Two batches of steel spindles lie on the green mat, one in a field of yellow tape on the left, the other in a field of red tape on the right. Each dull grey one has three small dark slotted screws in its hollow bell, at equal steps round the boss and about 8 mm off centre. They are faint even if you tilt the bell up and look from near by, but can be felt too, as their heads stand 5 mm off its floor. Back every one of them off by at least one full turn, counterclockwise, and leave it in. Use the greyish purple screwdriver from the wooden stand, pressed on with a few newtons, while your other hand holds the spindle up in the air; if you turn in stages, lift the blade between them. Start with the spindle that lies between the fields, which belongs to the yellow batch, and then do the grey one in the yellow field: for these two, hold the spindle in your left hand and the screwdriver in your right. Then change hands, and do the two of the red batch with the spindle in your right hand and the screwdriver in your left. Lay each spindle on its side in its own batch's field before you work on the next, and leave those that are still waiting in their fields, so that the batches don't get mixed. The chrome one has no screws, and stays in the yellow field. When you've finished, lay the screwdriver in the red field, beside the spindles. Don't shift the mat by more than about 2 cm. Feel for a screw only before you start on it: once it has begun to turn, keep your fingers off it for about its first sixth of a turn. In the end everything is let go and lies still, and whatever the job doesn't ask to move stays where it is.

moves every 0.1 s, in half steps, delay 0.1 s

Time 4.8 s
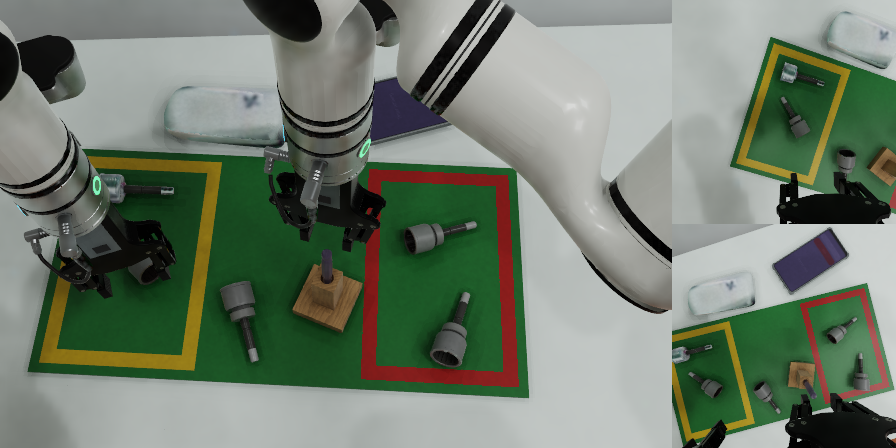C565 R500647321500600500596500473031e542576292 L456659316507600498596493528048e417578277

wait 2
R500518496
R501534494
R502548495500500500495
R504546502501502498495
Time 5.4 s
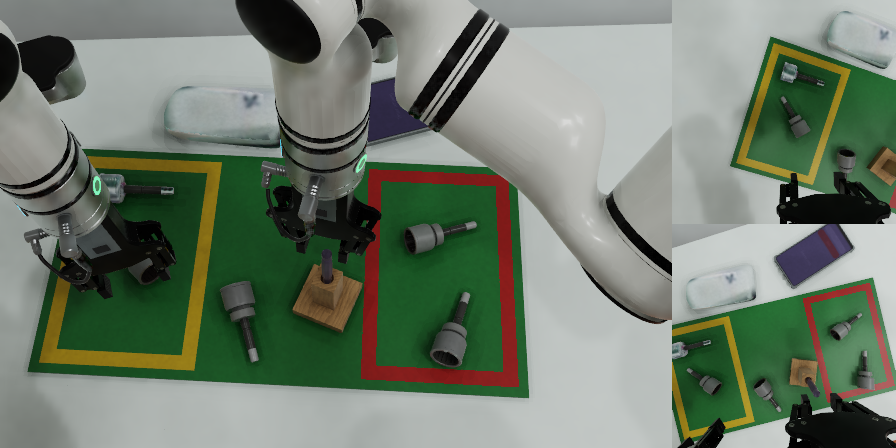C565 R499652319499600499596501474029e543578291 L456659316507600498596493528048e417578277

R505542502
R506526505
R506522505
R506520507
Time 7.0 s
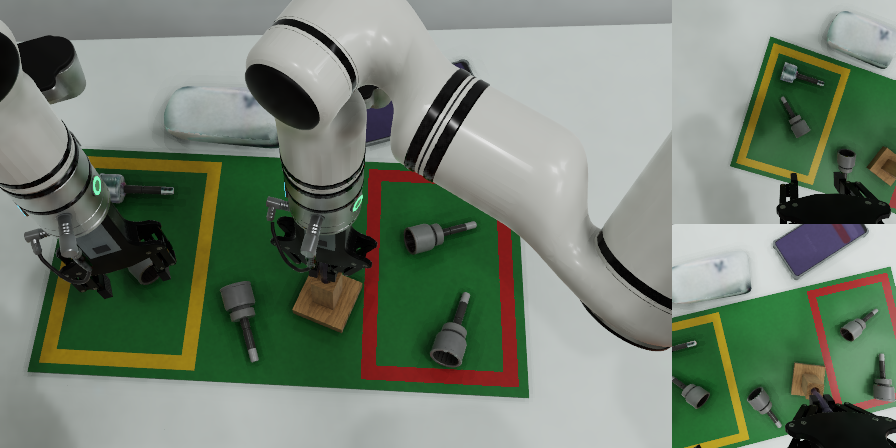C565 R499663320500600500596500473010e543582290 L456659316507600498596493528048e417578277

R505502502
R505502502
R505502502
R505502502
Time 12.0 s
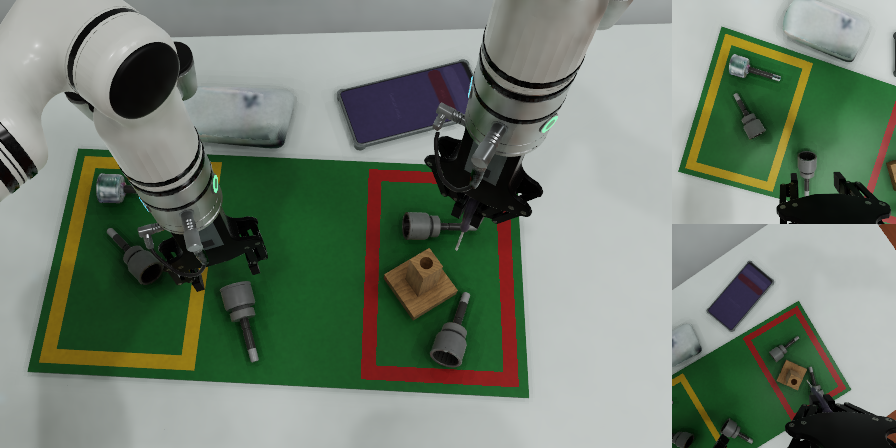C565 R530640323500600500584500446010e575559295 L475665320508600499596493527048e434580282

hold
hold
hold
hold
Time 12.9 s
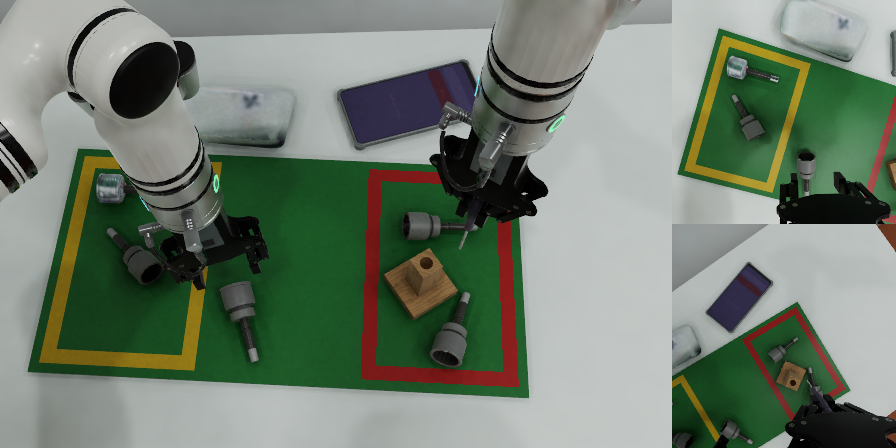C565 R534640323500600500584500446010e579557294 L476665320508600500597492524048e434580282

R571492492 L529498498504522495500
R580492492 L529498498504522495500
R555496494 L521498496503516497500
R553496493 L523498497504516495500
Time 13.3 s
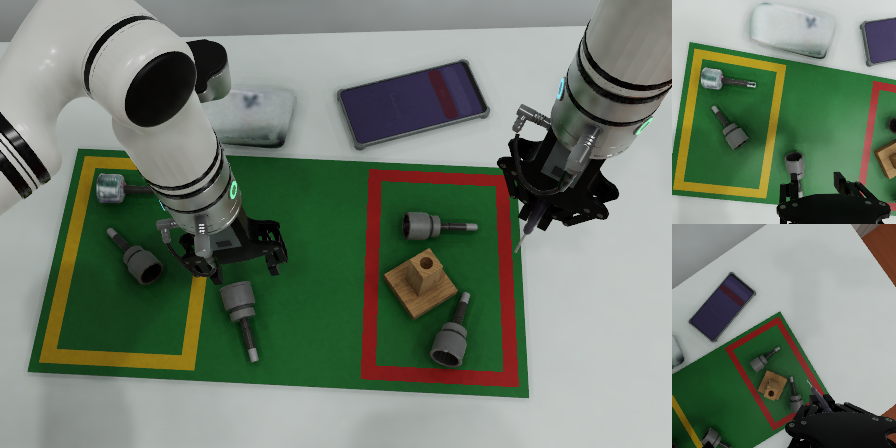C565 R547638321500600500584500445010e589555290 L481665320511599502599489510048e435580282

R561494492 L525498498506522496500
R578494491 L528500497506524496500
R553496493 L520500496503516497500
R542498495 L528498497506520496500
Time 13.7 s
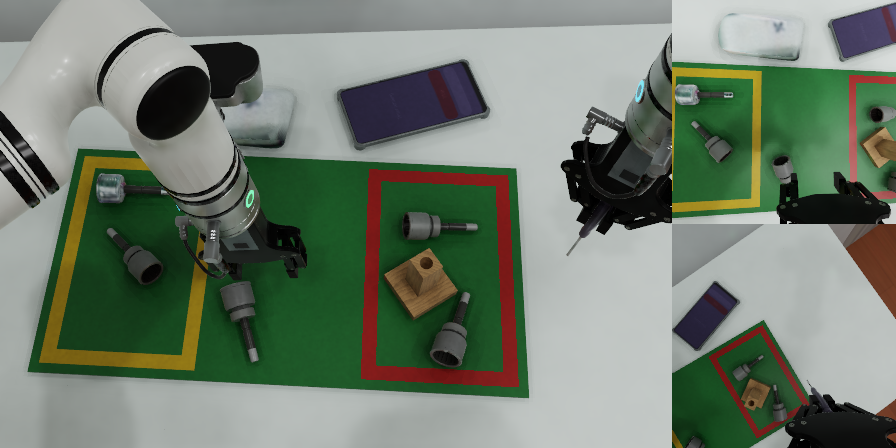C565 R558637320500600500584500446010e597554285 L486664320514599504599487496048e436580282

R538496493 L540498498509532495500
R530498496 L548496500511536494500
R512500499 L549496498513536495500
L547496497512536497500
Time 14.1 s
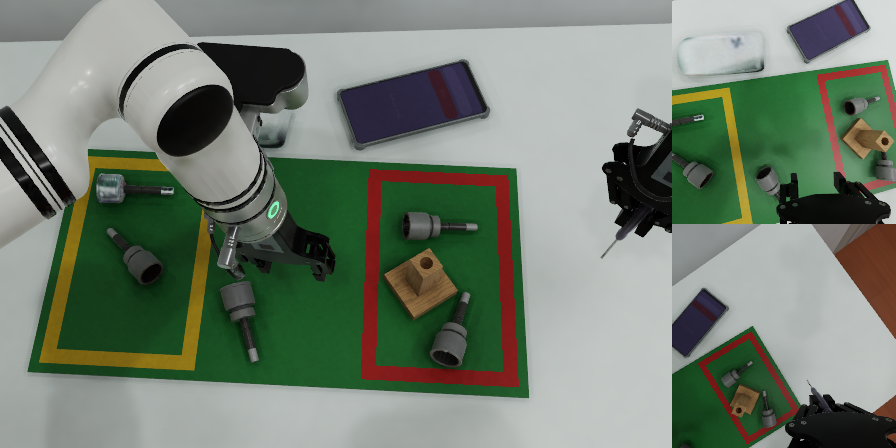C565 R563637319500600500584500446010e601553282 L494663321518598508595485472048e437580282

L547496497512536497500
L548496500515536496500
L548496500515536496500
L547496497514536498500
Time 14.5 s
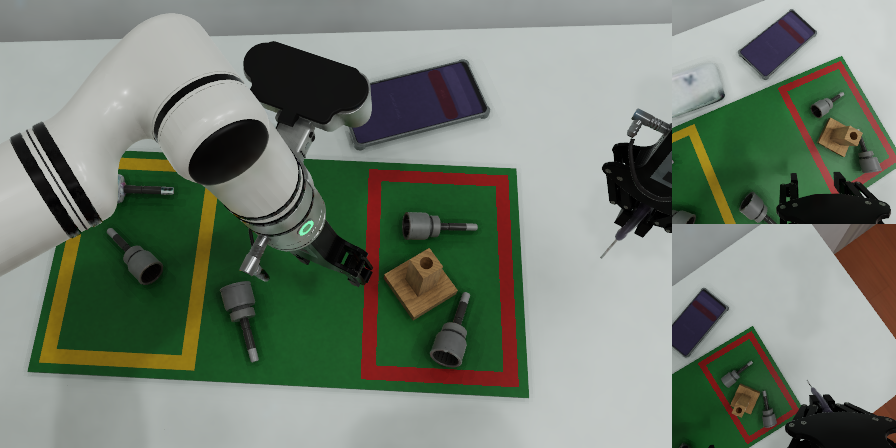C565 R563637319500600500584500446010e601553282 L503663321523596513584487447048e440581282

L547496497514536498500
L547496497514536498500
L542496499513530499500
L529496498509522500500
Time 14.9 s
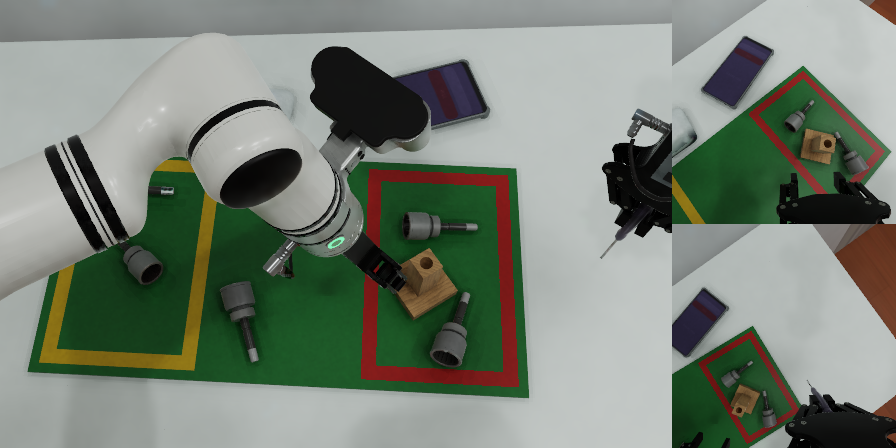C565 R563637319500600500584500446010e601553282 L512662321528595516568492427048e442580283

L525498498509518500500
L521500498507516499500
L521498496507514499500
L517498497504512500500
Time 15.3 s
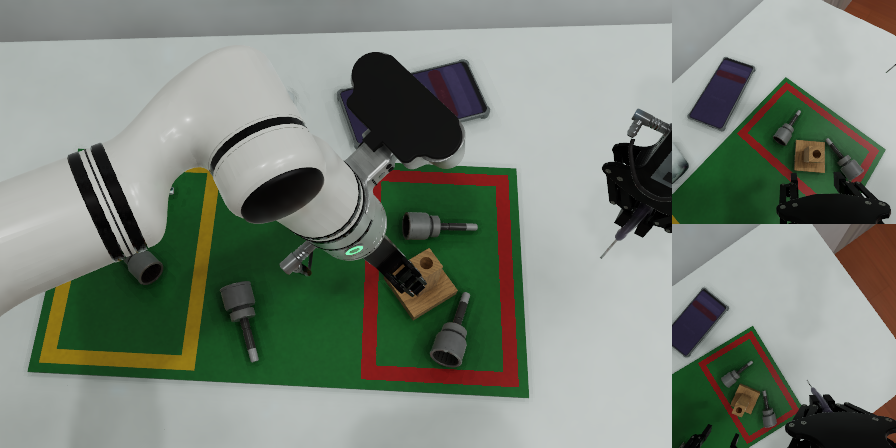C565 R563637319500600500584500446010e601553282 L517661321530594518560496420048e444580283

L515500496504512500500
L514500498504512500500
L514500498506512501500
L512500497504508500500
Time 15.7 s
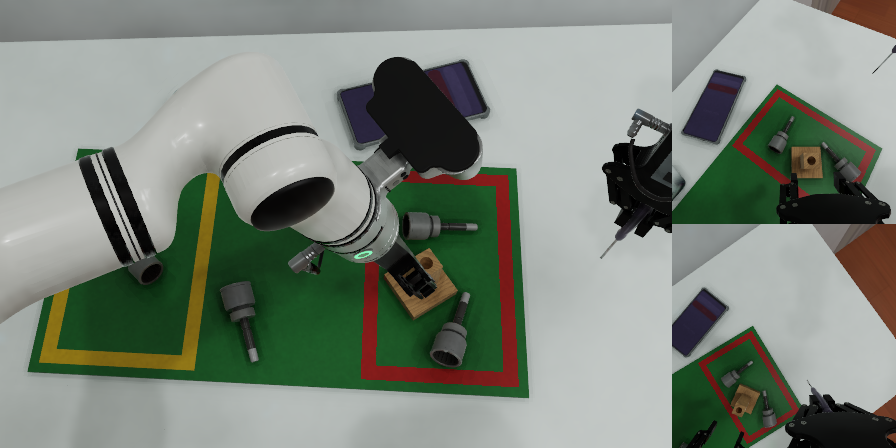C565 R563637319500600500584500446010e601553282 L519661321532593519553499415048e445580283

L506500496
Le500490504
Le500490504
hold
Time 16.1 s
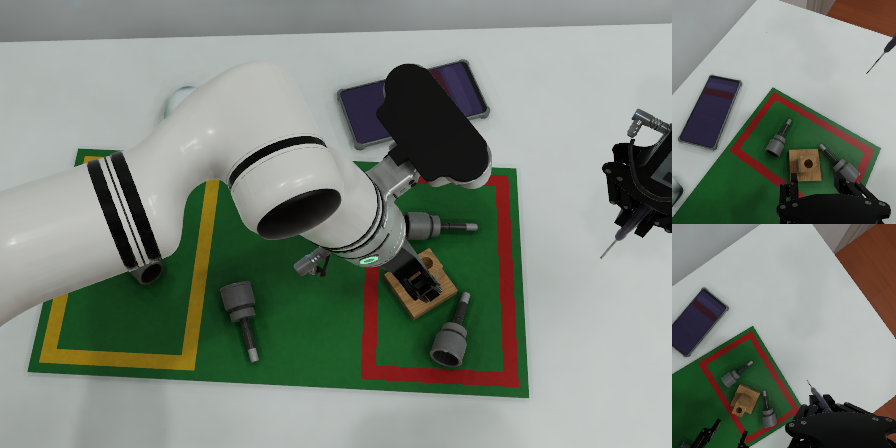C565 R563637319500600500584500446010e601553282 L520661321532593520552500414048e445579283

hold
hold
hold
L503516503
L508530508
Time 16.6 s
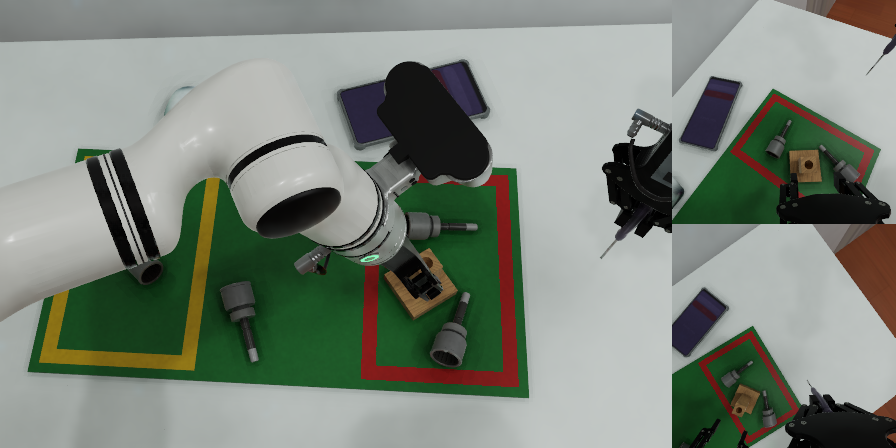C565 R563637319500600500584500446010e601553282 L520662321532593520552500414048e446580283

L515540507
L518540504
L516534503
L513524501
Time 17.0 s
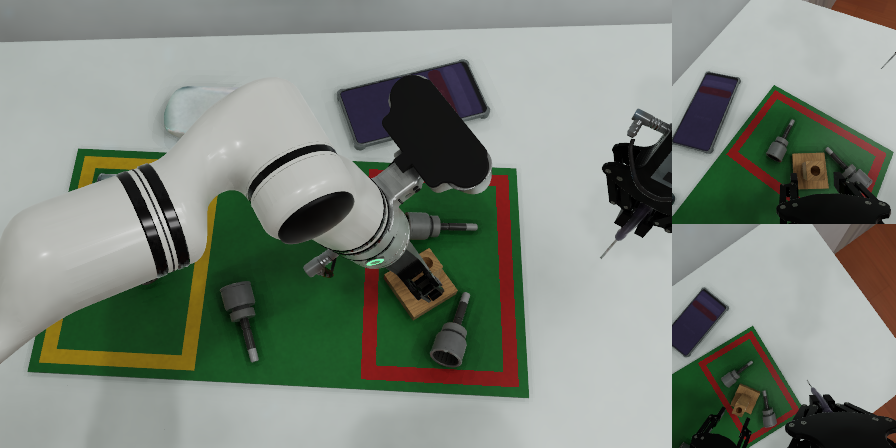C565 R563637319500600500584500446010e601553282 L522669323532593520552500414048e450582282

L513518501
L511518500e517492501
L511516500e516490503
L511510505
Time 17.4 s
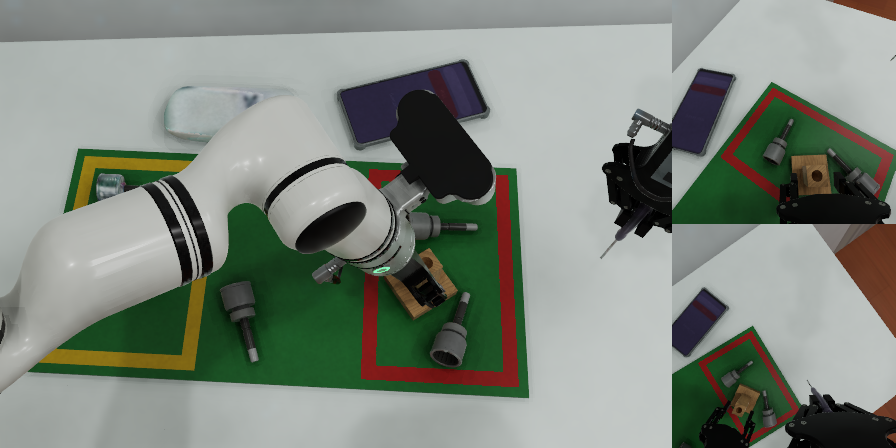C565 R563637319500600500584500446010e601553282 L524673323532593519552500414048e453583281

L509510504
L510512498
L509512500
L507506499500498500460
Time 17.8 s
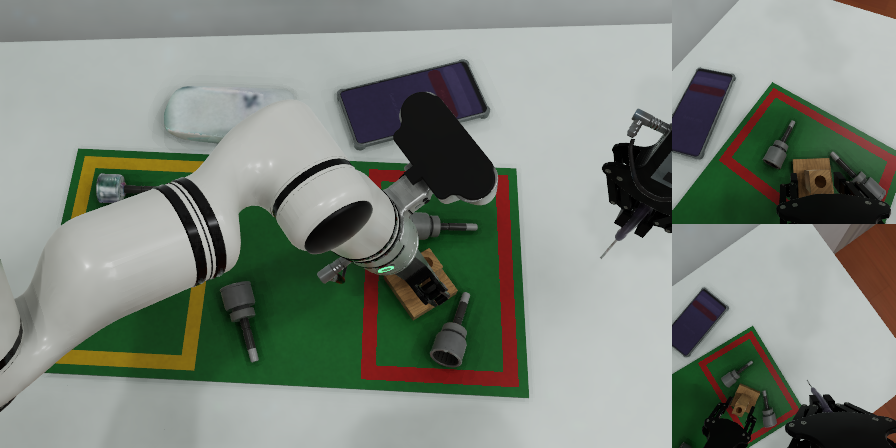C565 R563637319500600500584500446010e601553282 L524675324532593520552501414048e455583281

L505502498500498500460
L504500500500500500466
L503500499500502500478
L503500499500500500478
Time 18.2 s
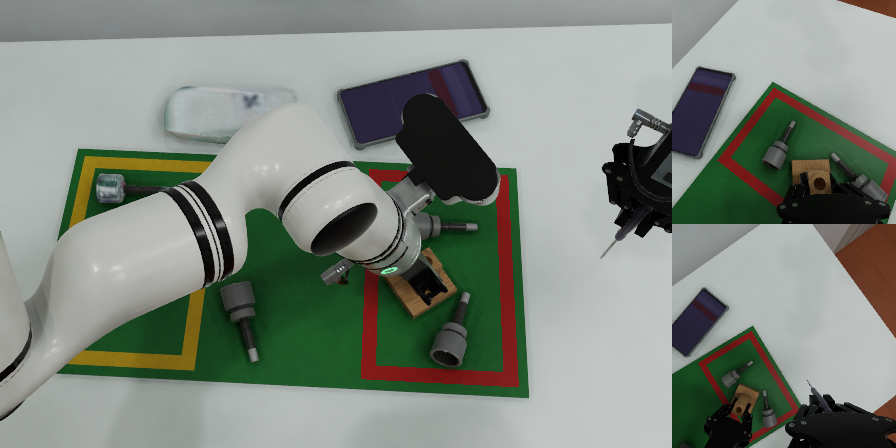C565 R563637319500600500584500446010e601553282 L525676324532593520552500415024e456583280

L503500499500500500478
hold
hold
hold
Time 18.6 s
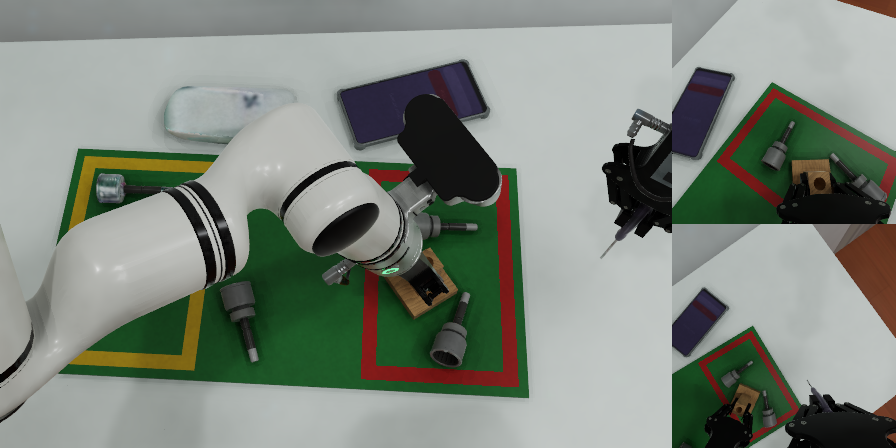C565 R563637319500600500584500446010e601553282 L525676324532593520552500415024e456582281

hold
L500486500
L500472500
L497456503500498500490
L491448505500496500490
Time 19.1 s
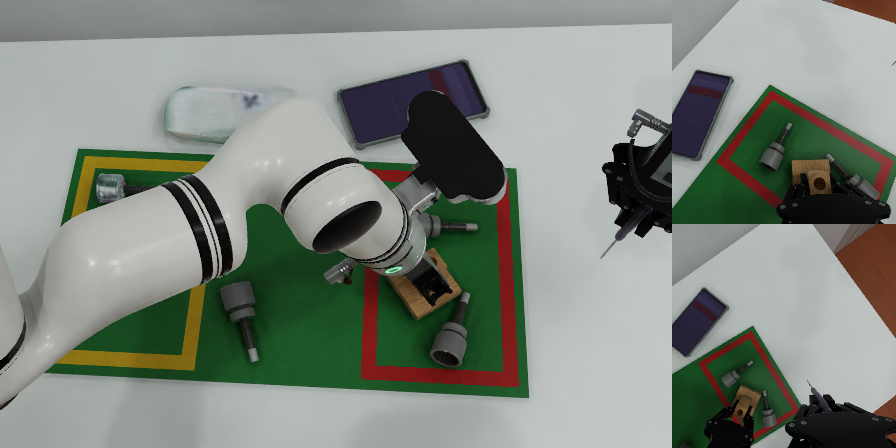C565 R563637319500600500584500446010e601553282 L525671323532593519553500415024e454581282

L472466505503482499490
L453486503502470501490
L435502499501466503490e451490507
L436500502502464501490e454492506
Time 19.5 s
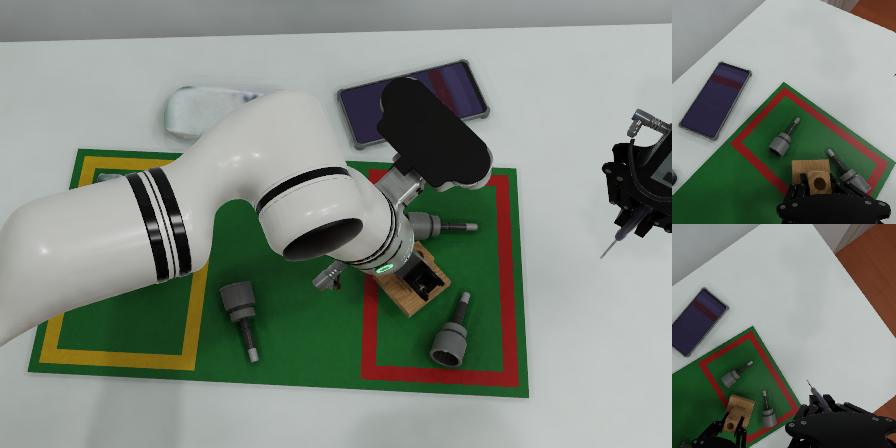C565 R563637319500600500584500446010e601553282 L518668322528593524567499426024e447579283

L440498502503464499490
L438500501502464501490
L440502497501466503490
L447500501501470503490
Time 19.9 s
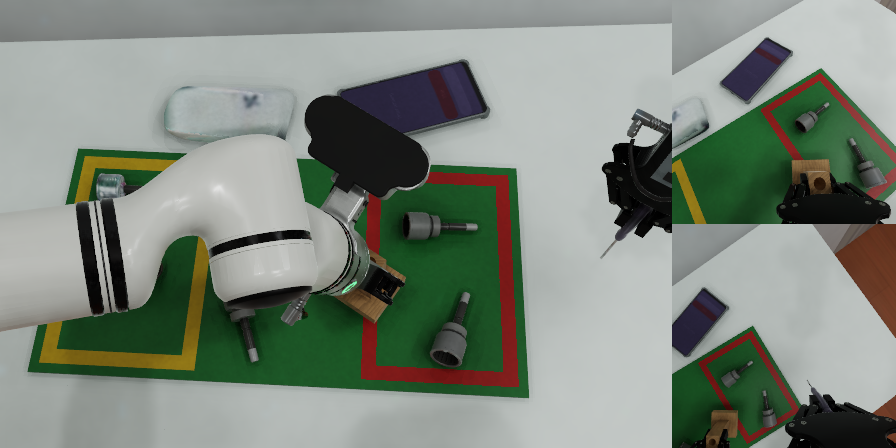C565 R563637319500600500584500446010e601553282 L507667321521593531584499446024e440579283

L459500499502478501490
L469510501502484501490
L478516501500488500490
L485516500500492500490
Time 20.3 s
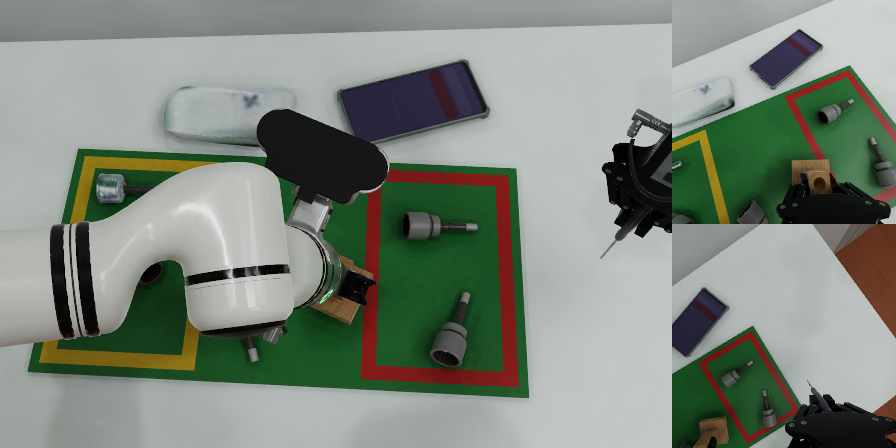C565 R563637319500600500584500446010e601553282 L501669321516593534590500457024e437581282

L489512500500494500490
L495512502
L497514503
L499514502
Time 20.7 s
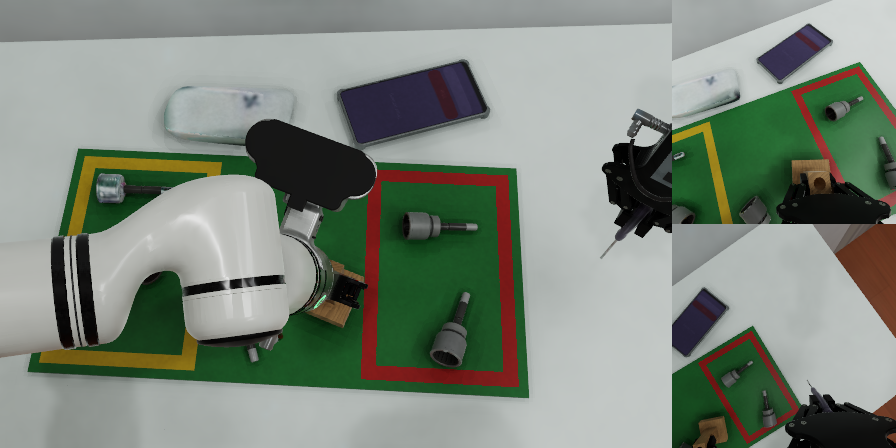C565 R563637319500600500584500446010e601553282 L500672321515593534591500460024e437582281

L500514500
L499508502
hold
hold
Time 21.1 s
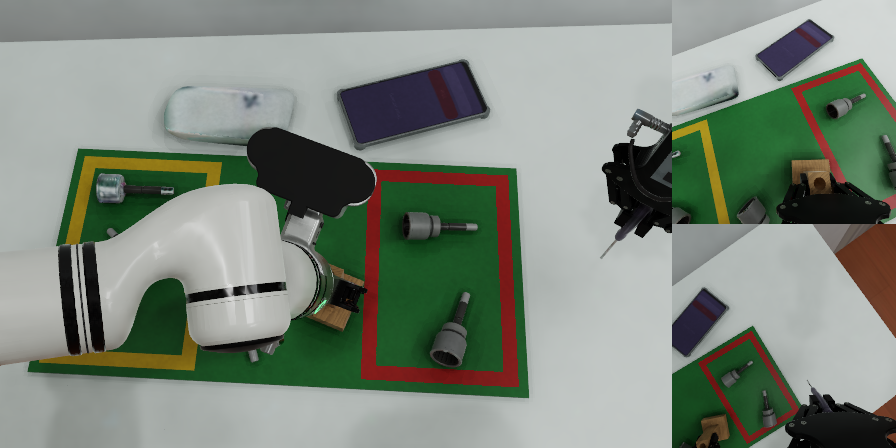C565 R563637319500600500584500446010e601553282 L500673320515593534591500460024e437583281

hold
L499504502
L499508502
L500512500
L498512499
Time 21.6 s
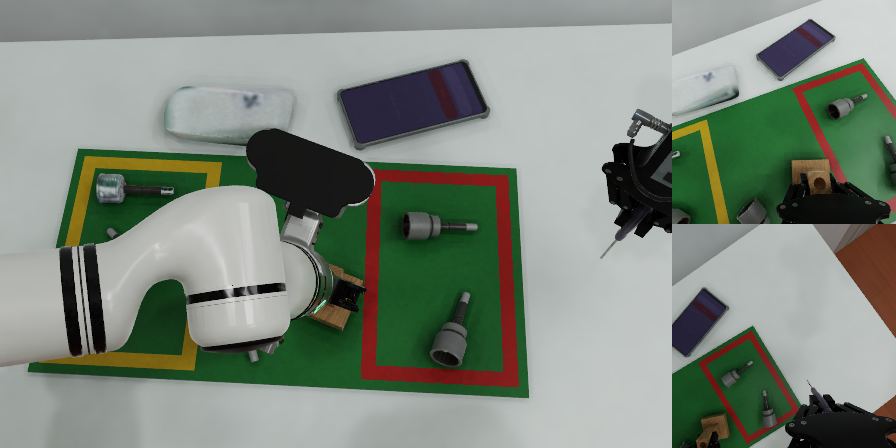C565 R563637319500600500584500446010e601553282 L500675321515593534592500460024e437584280

L498506499500500500528
L500502500500500500528
L500500500500500500523
L500500500500500500506
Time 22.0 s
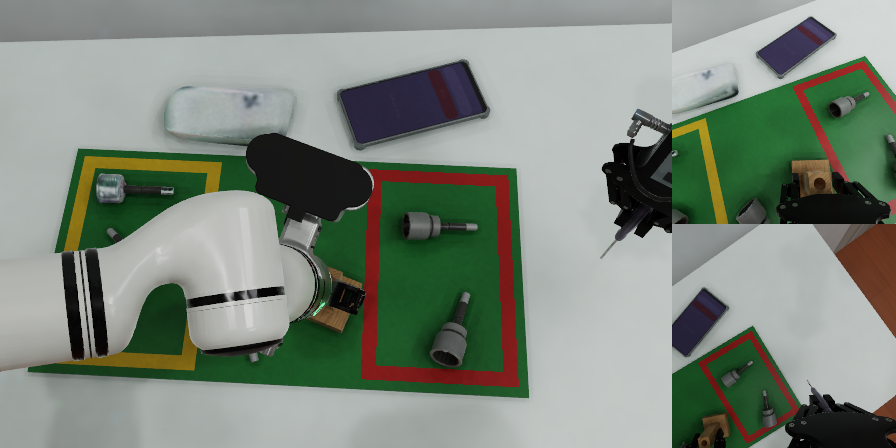C565 R563637319500600500584500446010e601553282 L500676321515593534592500460049e437584280

hold
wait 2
L498486495
L496472489
L489452486
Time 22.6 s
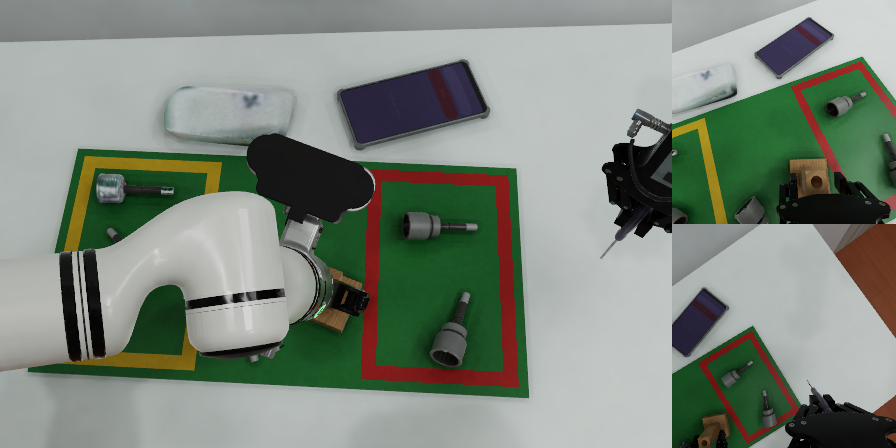C565 R563637319500600500584500446010e601553282 L500673319516593534591499459049e436583281

L484436482
L483440484
R477502503500506500491 L476454489495492502500
R456504506500512500491 L469460491491484500500
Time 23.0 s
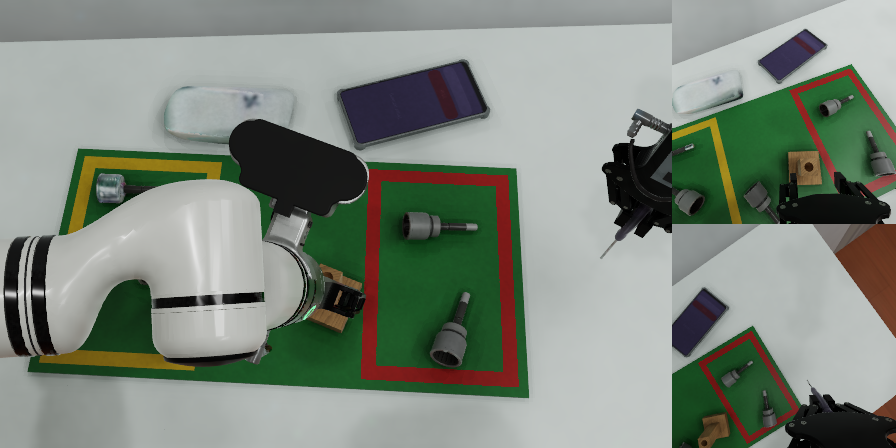C565 R562637319500600500582500443010e599554283 L498662315516593533592498461049e433579282

R435506508500514500491 L468480499489480500500
R432506511501516498491 L470500504487480499500
R429506512501514498491 L471508507486480498500
R429506512501514498491 L471508507485480500500
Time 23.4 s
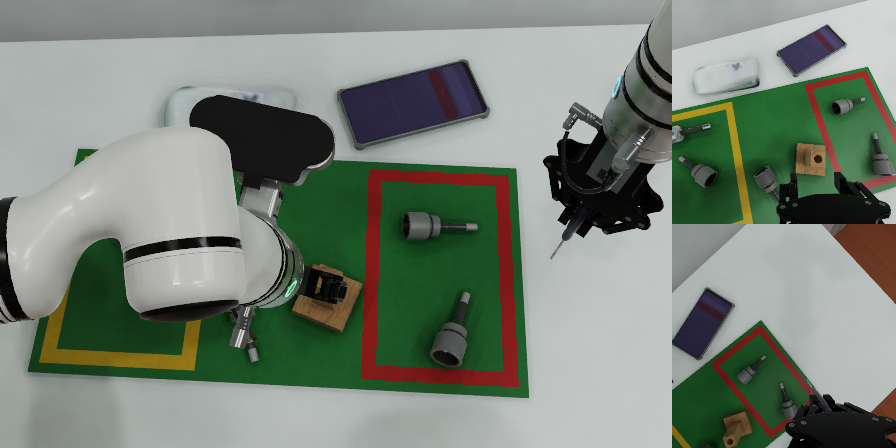C565 R548638320499600499574500433010e591555289 L493660316513595527596494474049e431577283

R429508512501516498491 L471510507487478501500
R431508513503516499491 L473508506487478501500
R436506511503514499491 L469510506485474500500
R445506510501512498491 L466510507484472502500
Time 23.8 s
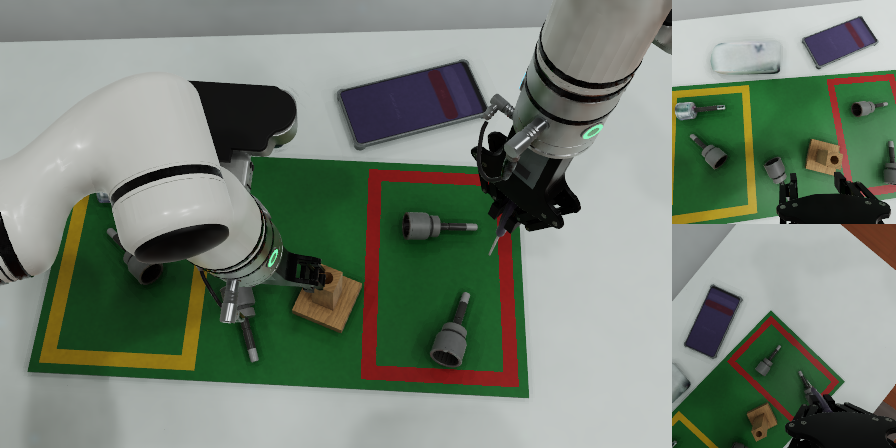C565 R535639322499600499565500424010e580557294 L487662317510598519599492491049e430576283

R466504507501506498491 L476506505488480501500
R488502503501542498491 L479506504488480501500
R502500505502576496491 L477508503487478501500
R505500504501562498491 L477508503488482501500
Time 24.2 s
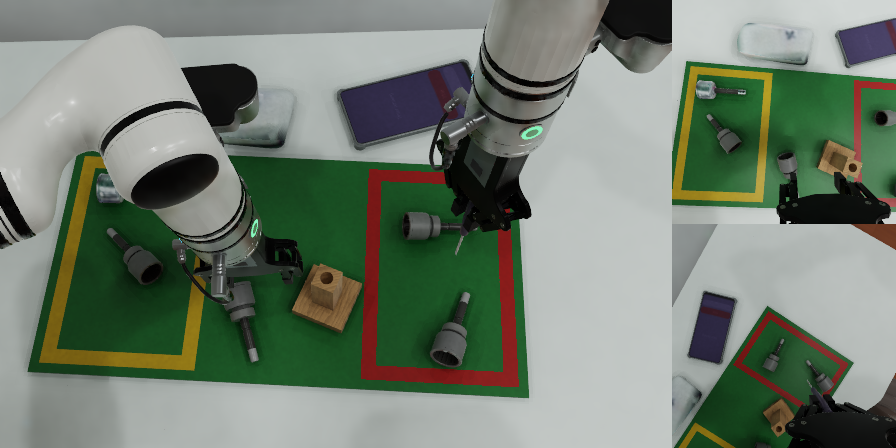C565 R530640322499600499538499407010e575557295 L482663319507599511599492508049e431576283

R502500505503550499491 L484506502488484501500
R503500503501550498491 L487504501490486502500
R503500503501546498491 L487504501492488503500
R501500503501544498491 L489504500493488501500
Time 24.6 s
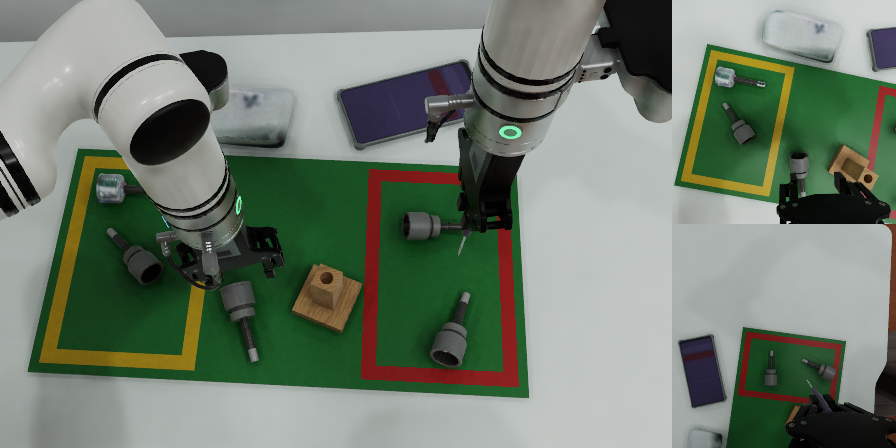C565 R531640323500600499502499400010e574558295 L478664319505600505598495519049e433576283

R501500503503534499491 L491504500495490502500
R500500504502560501491 L491504500495490502500
R502500505500594500491 L491502500493490501500
R505500504501560498491 L494500499496494500500
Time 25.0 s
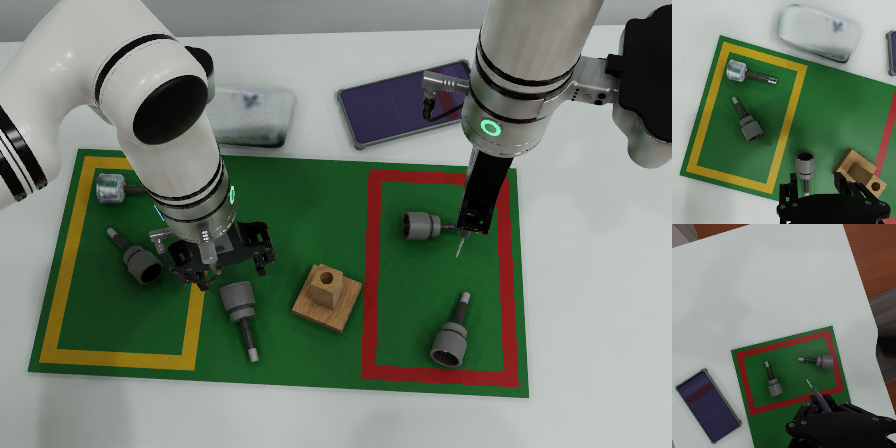C565 R530640323500600500454500411010e574558295 L476665320503600502596496526049e434576284

R500500500501512498491
hold
hold
hold
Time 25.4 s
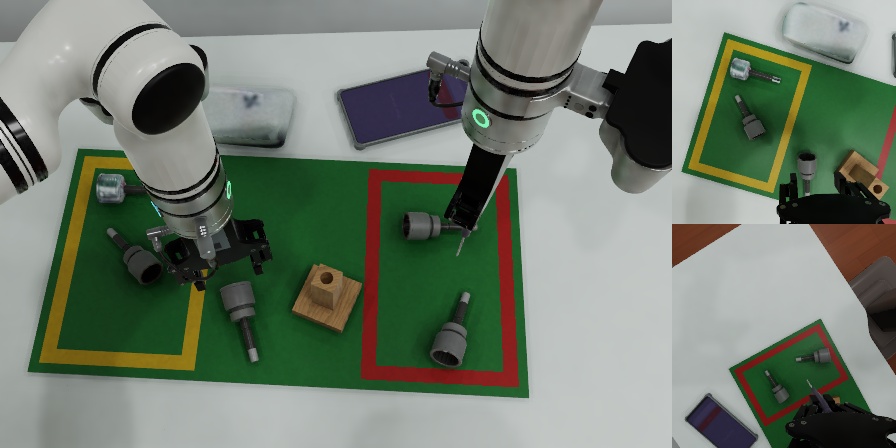C565 R530640323500600500450500414010e574558295 L476665320503600501596496527049e435576283

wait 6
R502500501500548500491 L499522502497500497500
R502500501500594500491 L499542502496500494500
R500500500499590502491 L501554498496498494500
R498500499499570502491 L504552495
R498500499499556502491 L503544497
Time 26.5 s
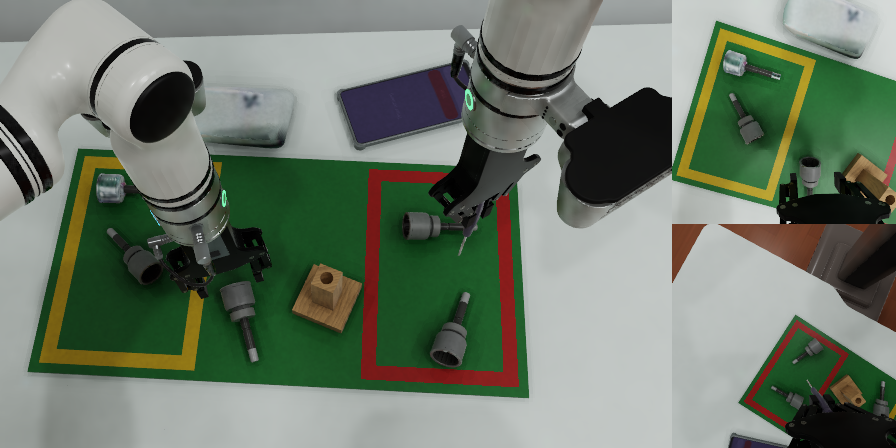C565 R531640323501600500409501459010e574558295 L476674320507600499596494527049e436579282

R497500501499544502491 L503536497
R498500499500546500491 L503530499
R498500499500548500491 L503524499
R498500499499542502491 L503520499
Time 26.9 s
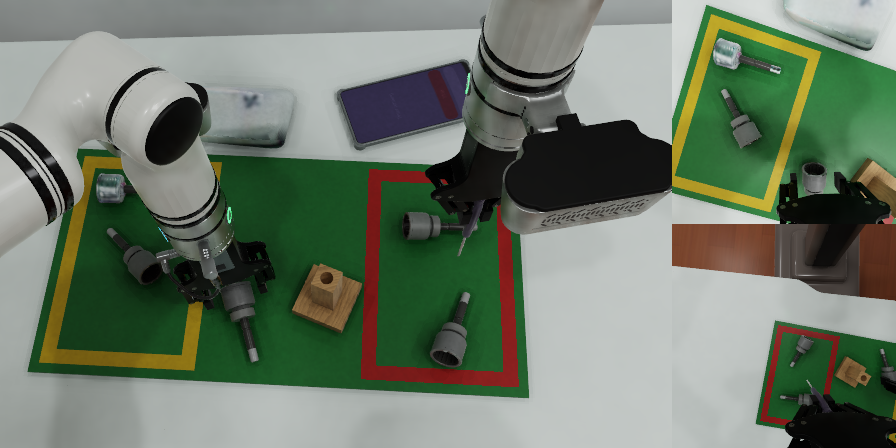C565 R531640323501600500400501493010e574558295 L476680320507600499596494528049e438582281

R497500501501540503491 L503518499
R497500501502538501491 L503518499
R499498502500566500491 L503516499
R501498503500598500491 L503516499
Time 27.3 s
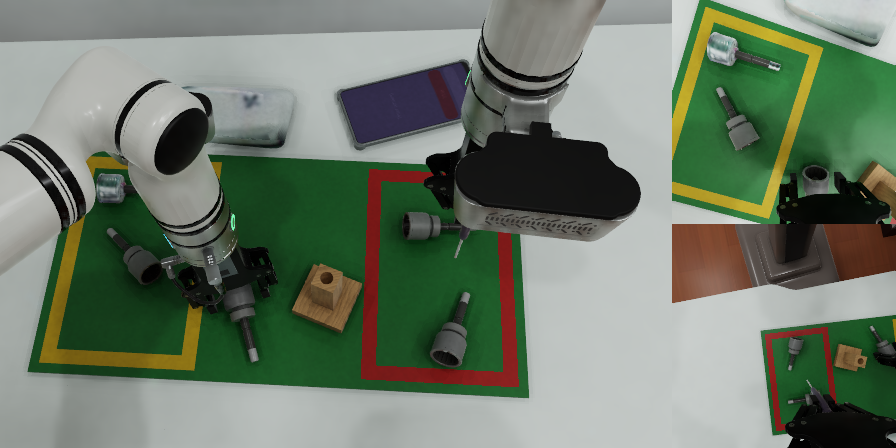C565 R531640323501600500405501530010e575559295 L477683320507600499596494528049e440584281

R499498502499560502491 L500510500501502498460
R499500502501512503491 L500504500501502498460
L499502502500500500463
L499502502500500500469
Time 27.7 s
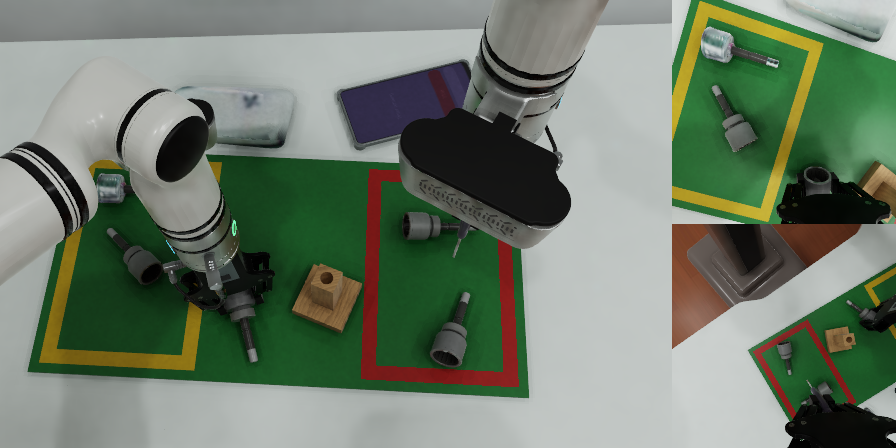C565 R530640323500600500415500553010e575559295 L477684319508600499596493527032e440584281

L499500502500500500469
L499500502500500500469
hold
hold
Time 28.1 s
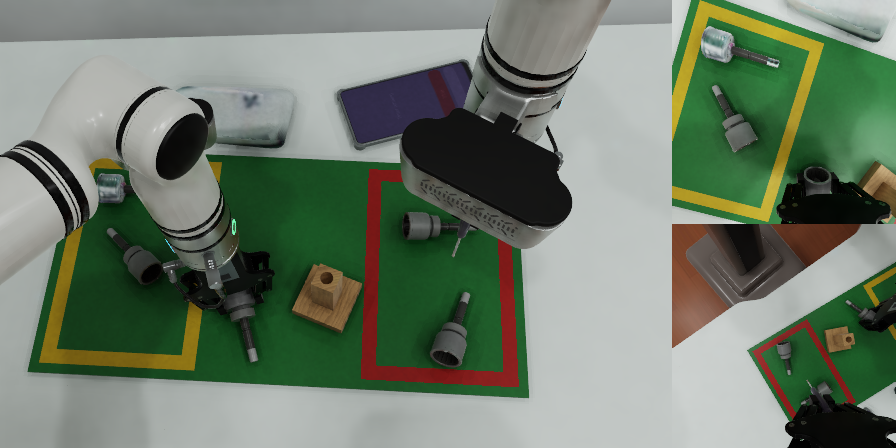C565 R530640323500600500416500554010e575559295 L477684319508600498596493527032e440584281

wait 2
R500500500500546500491 L497482501
R500500500500594500491 L497464503
R500500500500588500491 L495442502
R502500501500572500491 L493430501
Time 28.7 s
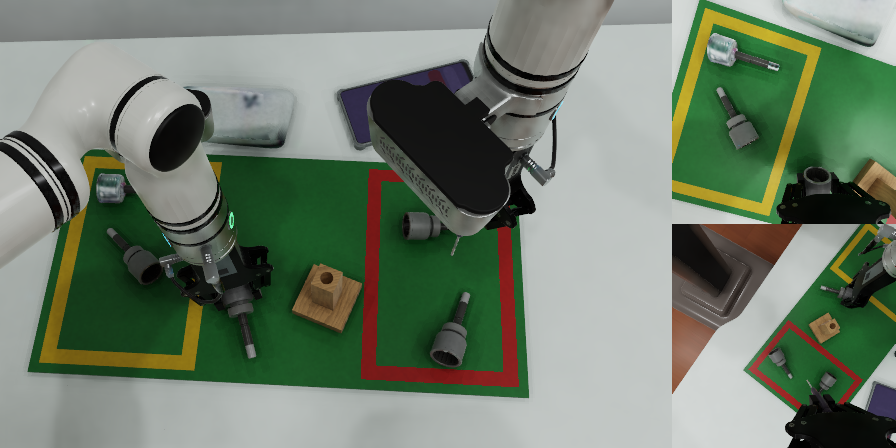C565 R530640323500600500452500588010e576559295 L476678319508600498596493527032e437582282

R502500501500568500491 L492422503
R500500500500540500491 L492450503
R500500500498556499491 L498452504504506495490
R500500500498592499491 L503442497504512491490
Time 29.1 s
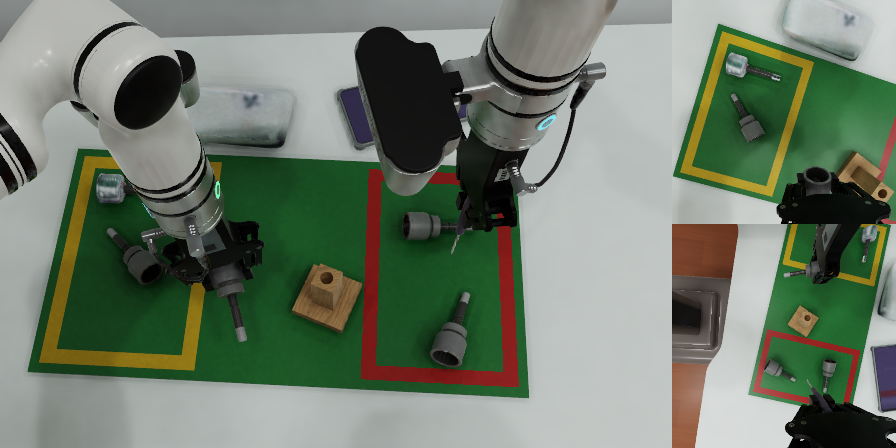C565 R531640323500600500495500600010e576559295 L476666320509600500596492525032e431577283

R500500500500558500491 L504452500507520484490
R499500497500512500491 L505474498511526481490
L511486496512526477490
L512486497513526475490
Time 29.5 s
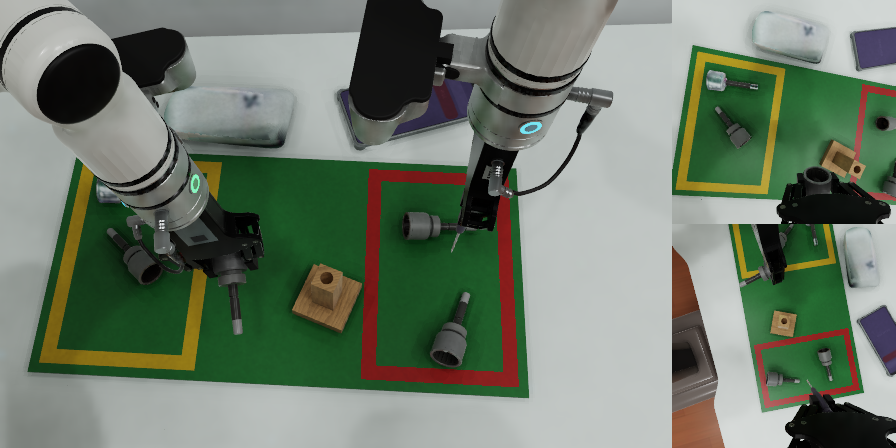C565 R531640323500600500521500598010e576559295 L479659320522597505597477506032e422576280

L512488497514526478490
L511488494516526479490
L515486496517526477490
L512488497517524477490
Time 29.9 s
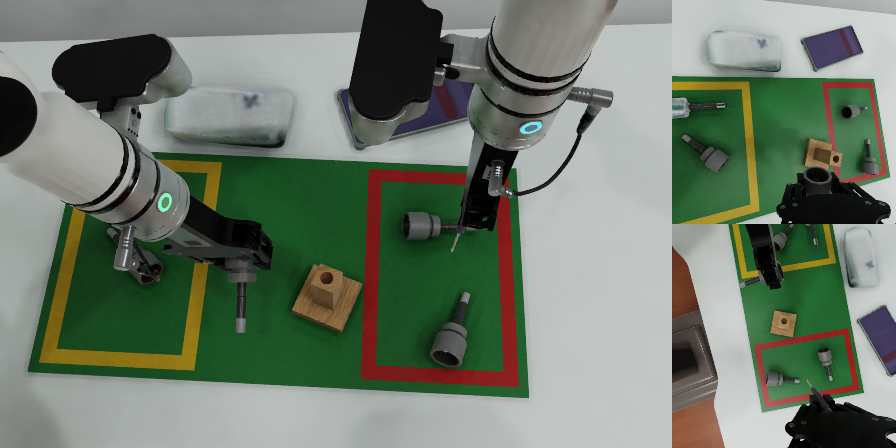C565 R531640323500600500521500598010e576559295 L482656320539592510591463481032e413580274

L513488495519522478490
L514486493521522479490
L514486493522522481490
L515486496522522481490
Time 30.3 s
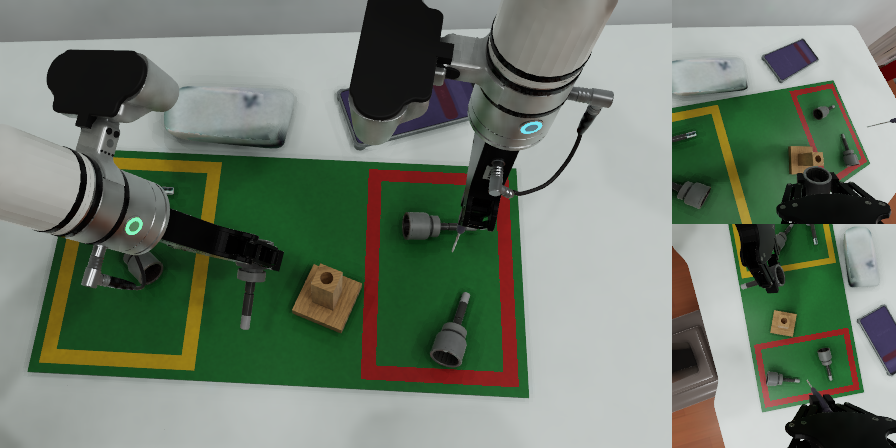C565 R531640323500600500521500598010e576559295 L485653319554583516580456459032e407585266

L515486496522522479490
L517486497523520477490
L518488493524518480490
L518486493524516480490
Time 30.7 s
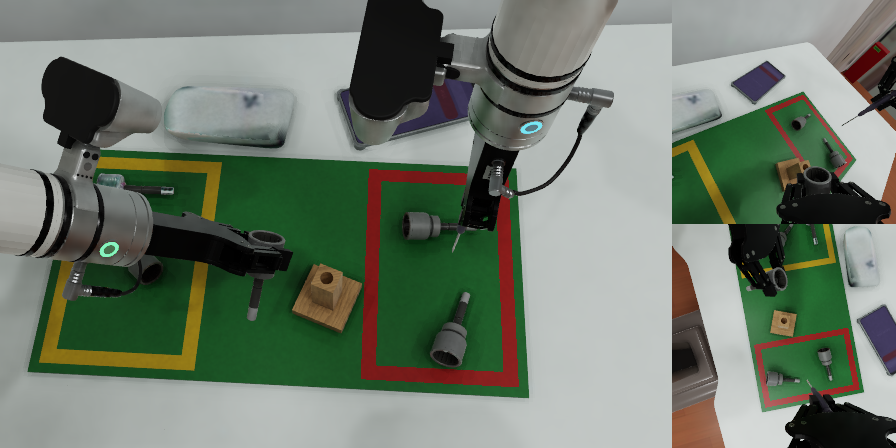C565 R531640323500600500521500598010e576559295 L488650319567572520565457438032e404590258

L521484492527518479490
L520486494527516479490
R485506504 L518486493526514481490
R468510508 L520484496526514481490
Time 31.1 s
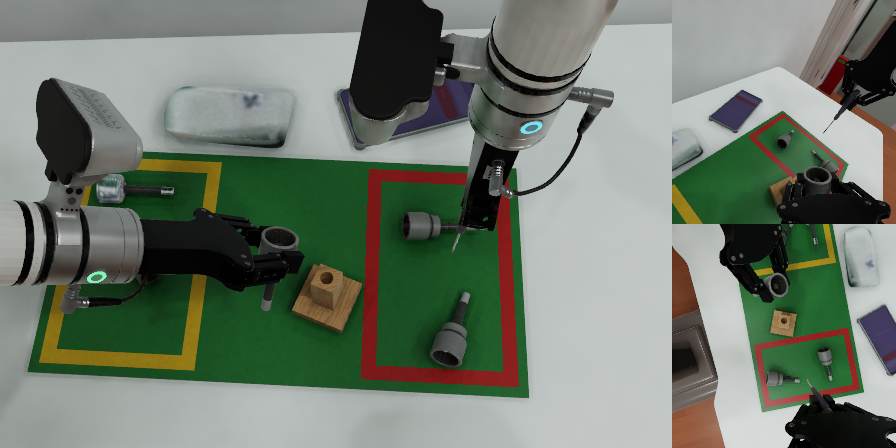C565 R530640323500600499522501598010e575559295 L492647319578558524550466420032e405597251

R460512511 L520484496526512481490
R466510511 L518488493523510482490
R476508509 L515490491517508486490
R486504507 L516488494519508487490
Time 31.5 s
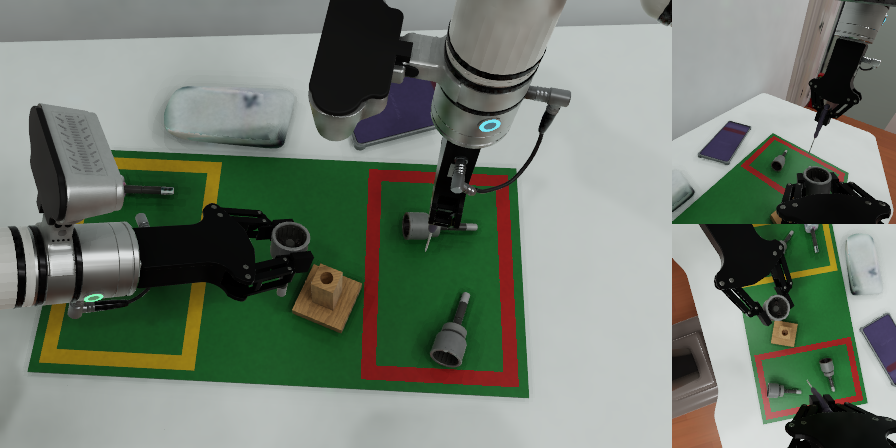C565 R524642324499600499521501598010e570560296 L494645318585545527540477411032e408602245

R496502505 L518484495524508486490
R500502504 L516488494516506488490
R500502504 L515488496516506488490
L514486498522506486490
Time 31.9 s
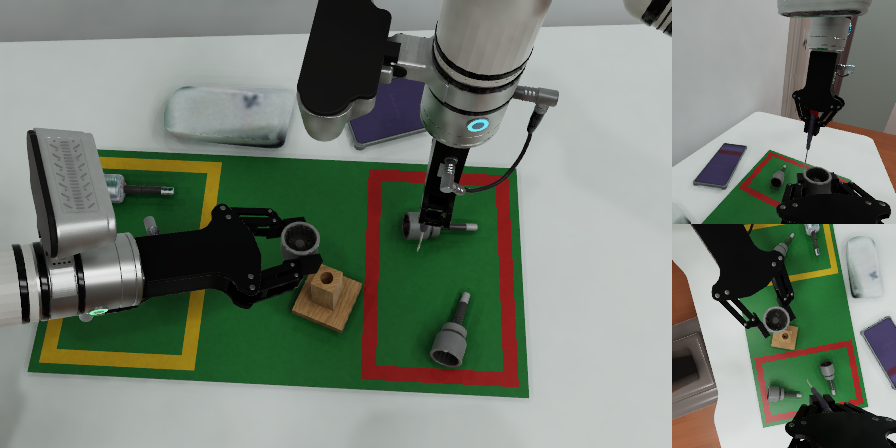C565 R523643325499600499521501598010e568560296 L496643318589534529534491406032e412606243

R503500503 L516486494517506486490
L514488493512504488490
L511488496513504490490
L508492497507502494490
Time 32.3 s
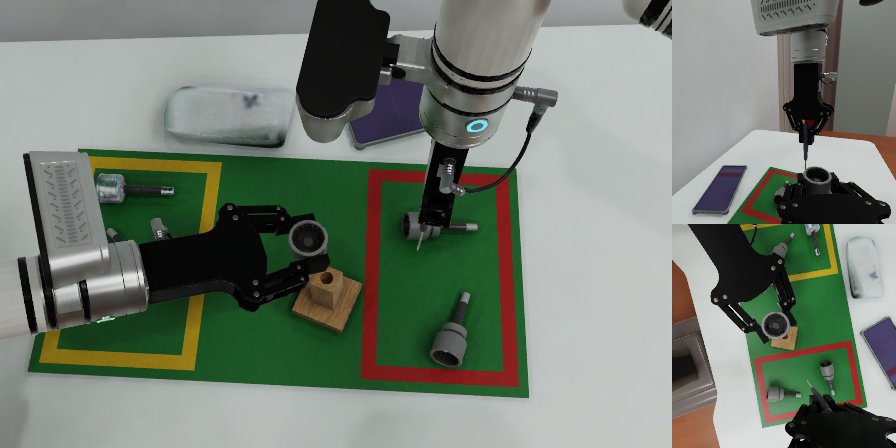C565 R523643325500600499521501598010e568561296 L498642318592525529530500405032e415608242

L505494498
L503494499
L500494500
L503494499
L502496501
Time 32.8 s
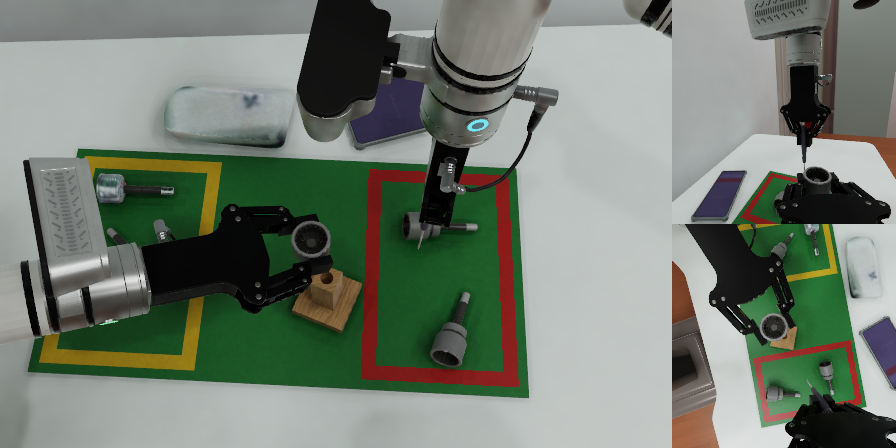C565 R523642325500600500521500598010e568560296 L499641317593524529530500405032e416609242

hold
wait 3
R488474497
R478448495
R461414489
